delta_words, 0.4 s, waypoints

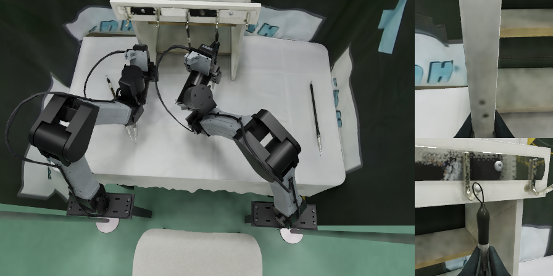R 26 596 476, 43 -20 88, 90 -1 -43, 6. L -206 737 552, 3 16 99, 100 1 -3, 12. Camera 871, 1 95 32, 100 -1 0

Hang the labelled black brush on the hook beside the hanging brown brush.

R down 3 away 12 cw 1 close 6 L right 0 tipaway 0 close 6
